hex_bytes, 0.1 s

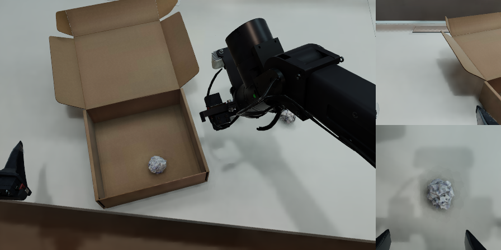R 95 522 304, -11 93 36, 95 -1 31, 67. L -313 461 197, 5 20 98, 100 1 -5, 88. Camera 600, 0 89 46, 100 0 0

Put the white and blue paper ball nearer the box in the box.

7FF82B80B8077FC7F53B7800800800800800800000
